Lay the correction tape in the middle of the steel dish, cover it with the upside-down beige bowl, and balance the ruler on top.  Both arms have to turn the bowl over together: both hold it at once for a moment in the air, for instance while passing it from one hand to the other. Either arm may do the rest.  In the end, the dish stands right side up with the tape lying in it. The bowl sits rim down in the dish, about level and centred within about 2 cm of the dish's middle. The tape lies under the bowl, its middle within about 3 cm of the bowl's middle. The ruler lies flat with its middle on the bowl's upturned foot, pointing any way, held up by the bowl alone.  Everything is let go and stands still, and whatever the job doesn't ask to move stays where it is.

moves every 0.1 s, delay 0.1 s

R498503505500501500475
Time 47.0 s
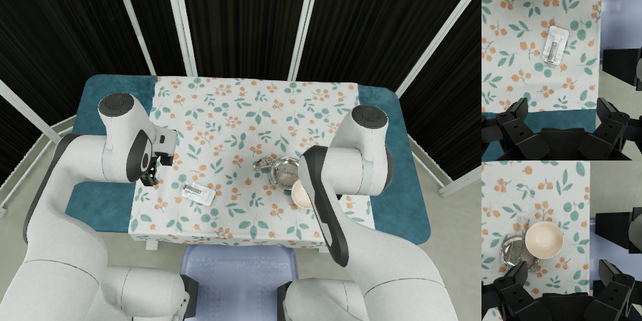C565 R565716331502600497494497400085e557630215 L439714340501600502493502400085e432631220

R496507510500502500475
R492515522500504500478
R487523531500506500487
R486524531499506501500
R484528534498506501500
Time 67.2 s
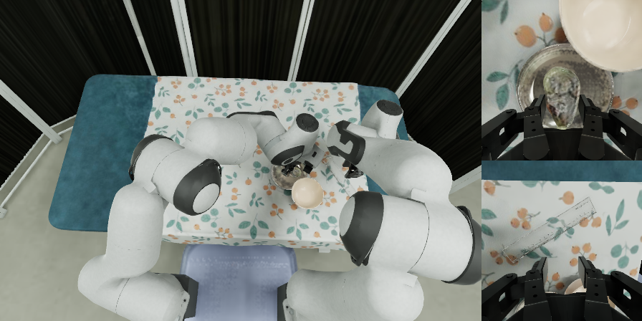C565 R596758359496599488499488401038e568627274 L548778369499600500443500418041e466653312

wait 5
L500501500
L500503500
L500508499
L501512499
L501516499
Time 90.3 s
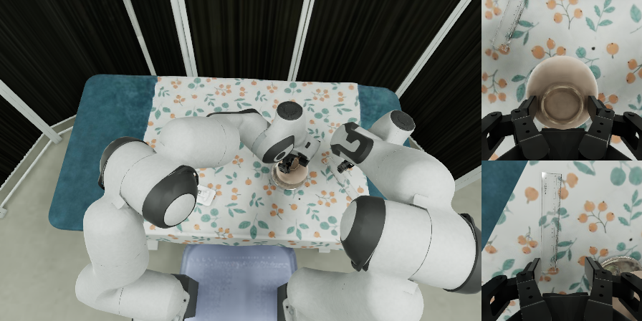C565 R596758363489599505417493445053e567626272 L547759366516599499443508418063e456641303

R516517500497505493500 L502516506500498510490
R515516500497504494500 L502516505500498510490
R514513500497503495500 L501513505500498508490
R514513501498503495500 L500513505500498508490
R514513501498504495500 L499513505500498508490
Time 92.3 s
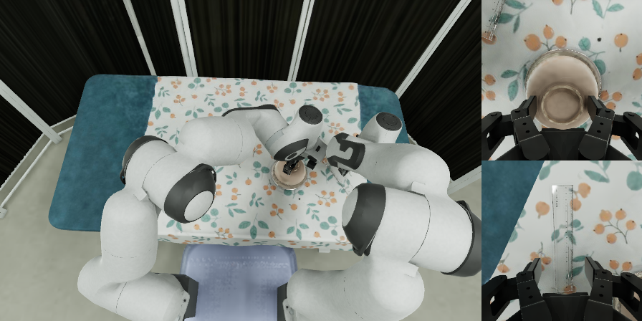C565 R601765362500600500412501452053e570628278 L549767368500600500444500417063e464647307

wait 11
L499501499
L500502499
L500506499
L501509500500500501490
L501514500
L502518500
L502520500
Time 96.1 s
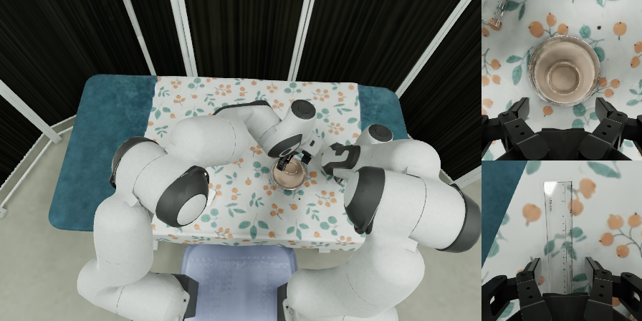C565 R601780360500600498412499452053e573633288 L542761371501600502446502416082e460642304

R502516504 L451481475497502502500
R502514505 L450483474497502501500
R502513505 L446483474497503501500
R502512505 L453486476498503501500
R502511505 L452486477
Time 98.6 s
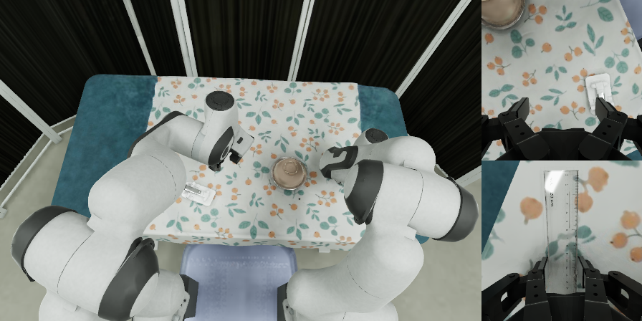C565 R601786362500600500412500452035e575636292 L487740360500600500444500417082e443623263

R498486498499501501486 L497498495
R497475498 L500499498
R491462499
R485451499 L502501501
R481450498 L502501501
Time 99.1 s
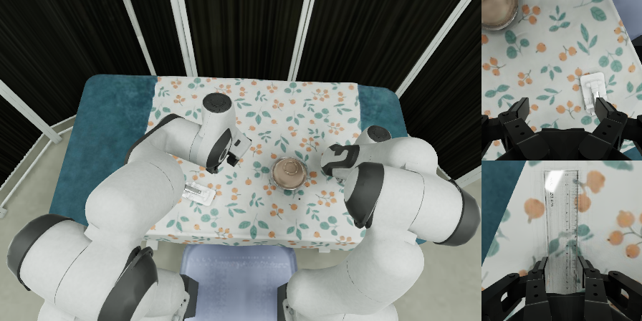C565 R601781362500600500412500452035e574634289 L486739358499600500443500418082e443623260

R471453498 L501501502
R462458496 L501501502
R456463495 L501501502
R450470494 L501501502
R448475493 L502501502
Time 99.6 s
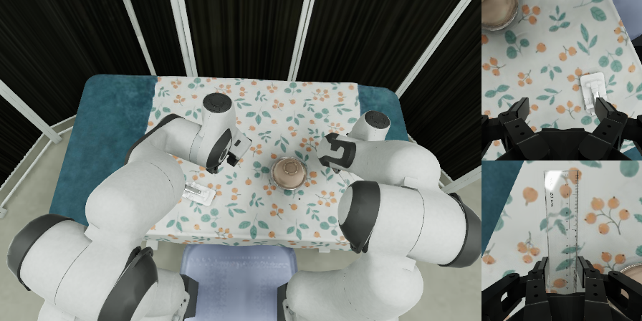C565 R591765366500600500413500451035e568628279 L486739358499600500443500418082e443623260

R447480493 L502501502
R459486492 L502501502
R459489492 L502501502
R458492493 L502500502
R452493494 L502500502
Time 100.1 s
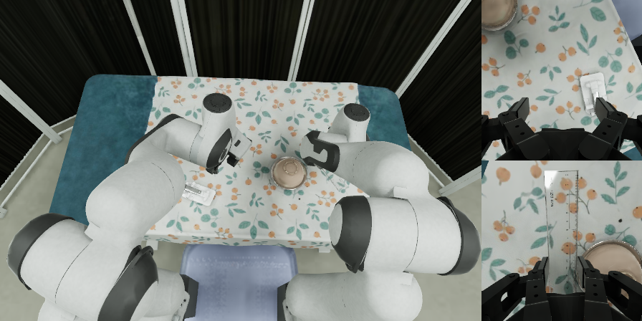C565 R576761367500600500413500450035e563626275 L486739358499600500443499418082e443623260

R460494494 L501499502
R460496494 L501499502
R463497494
R465498494
R468498495
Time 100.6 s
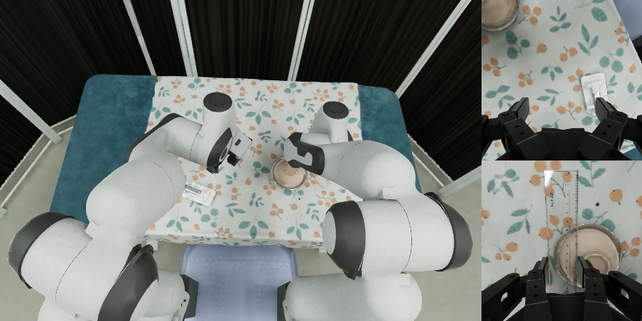C565 R562760368499600500413500450035e561626274 L486739358499600500443499418082e443623261

R475499495
R479500496
R483500496
R484501497
R485502497
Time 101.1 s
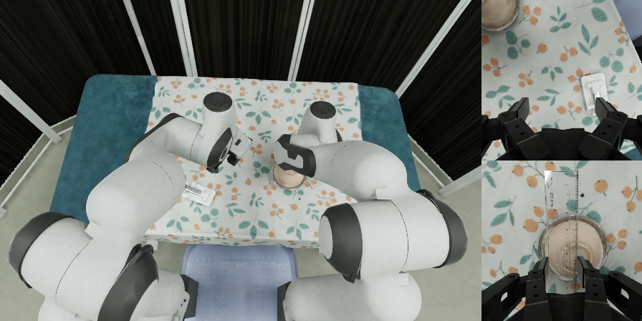C565 R554760368499600500413500451035e559626274 L486739358499600500443499418082e443623261

R486502498
R486503498
R488503499
R489503499
R491503500
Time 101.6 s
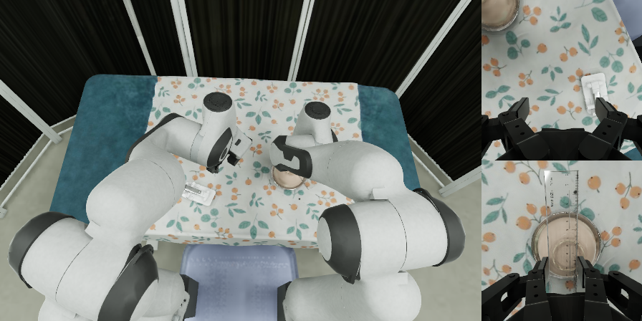C565 R551760368499600500413499451035e558626275 L486739358499600500443499418082e443623261

R492503500
R494502501
R494502501
R495501501
R495501501
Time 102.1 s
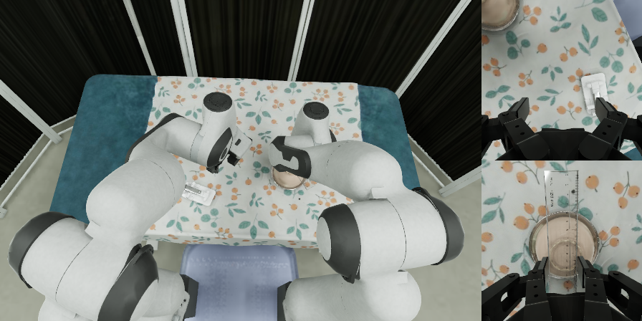C565 R550761367499600500413499451035e558626275 L486739358499600500444499417082e443623261

R495501501
R497501501
hold
hold
R502500500
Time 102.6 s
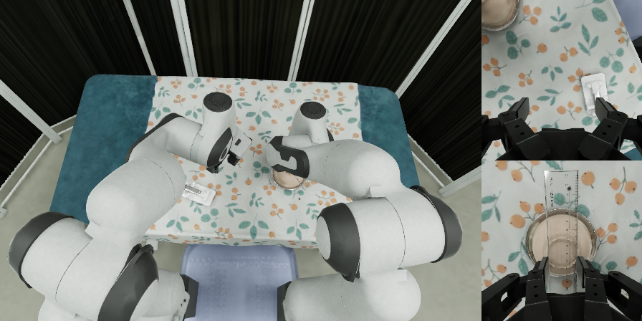C565 R548761368499600500412499453035e558627276 L486739358499600500444499417082e443623261

R502500499
R502500499
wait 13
R500501500
R500503500
R499508500
R499512500
R498517501
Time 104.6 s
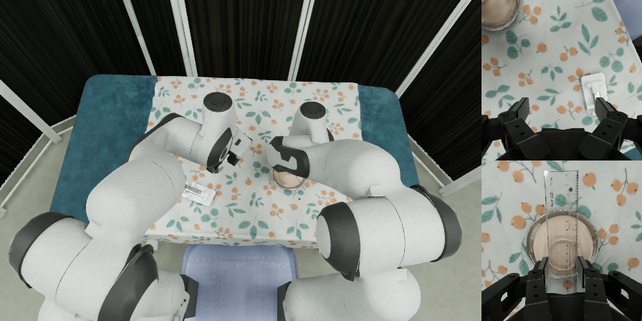C565 R549762367500600499412499452035e558627277 L486739359499600500444499417082e443623261

R498521503
R497520504
R497519505
R497513505
R497509505
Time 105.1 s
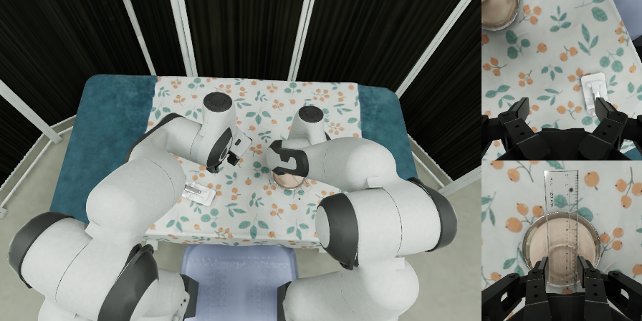C565 R549767367500600497412499452035e559628280 L486739359499600500444499417082e443623261

R497504505
R497502506
R497501506
R497501506
R497502504
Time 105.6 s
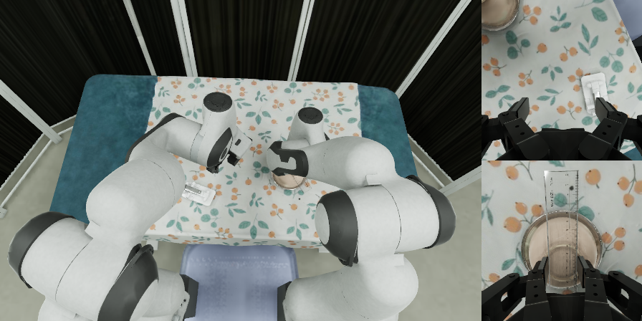C565 R549769368500600498412499452035e559629282 L486739358499600500444499417082e443623261

R498502502
R498502501501500500524
R499501500501500500524
R499495500500500500523
R500489499500500500515
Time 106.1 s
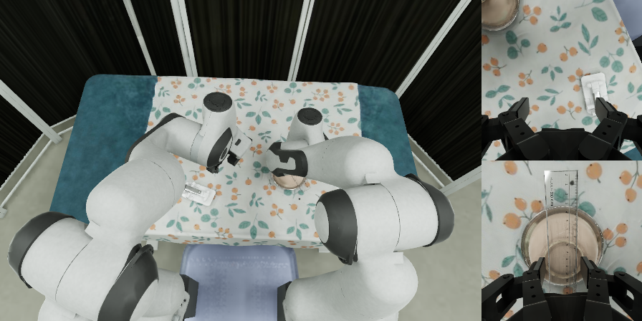C565 R548769369500600500412500453051e559629281 L486739358499600500444499417082e443623261

R501473499500500500507
R501457499
R501439497
R500426495
R499430493
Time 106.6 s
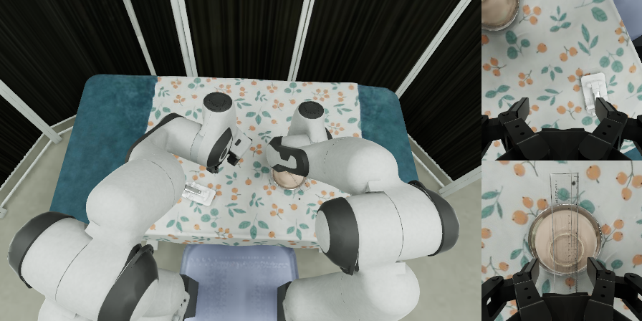C565 R549760370501600501412501453058e558627277 L486739358499600500444499417082e443623261

R497438491
R497459490498498502500
R497476490498498502500
R497489491497498502500
R497495492497498502500
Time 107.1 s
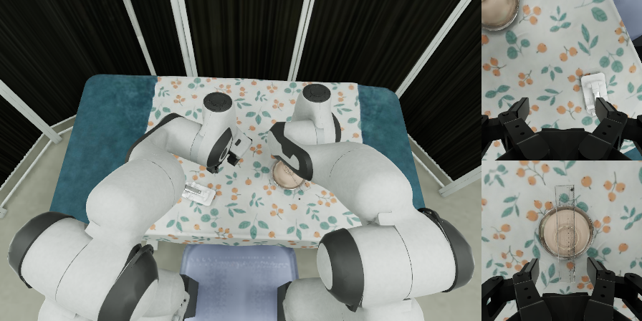C565 R549743370502600502411503454058e557624265 L486739358499600500444499417082e443623261

R497496492497498502500
R497496493497498502500
R497496493497498502500
R497496493498498502500
R497495495498498502500
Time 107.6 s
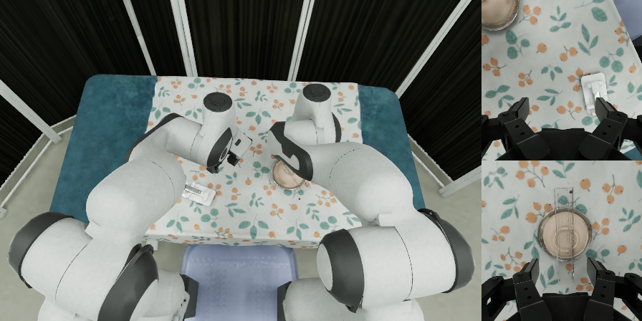C565 R549743369501600500411501453058e557624264 L486739358499600500444499417082e443623261

R498495496
R499496498
R500498499
hold
hold
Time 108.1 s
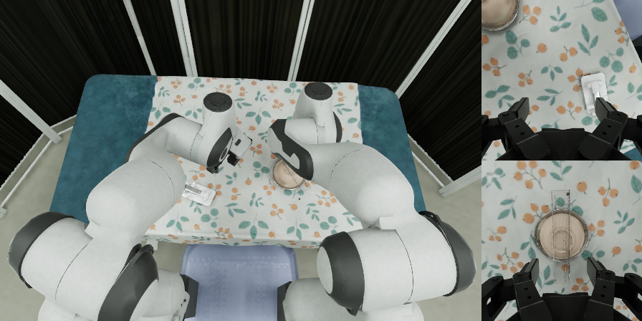C565 R548741368500600499412500452058e557624263 L486739358499600500444499417082e443623261

hold
hold
hold
hold
hold
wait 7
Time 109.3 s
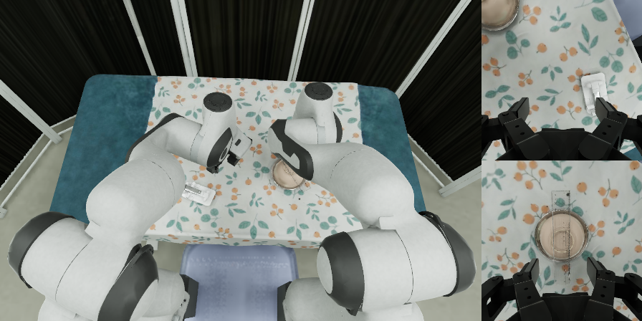C565 R548741368500600499412500452058e557624263 L486739358499600500444499417082e443623261

done
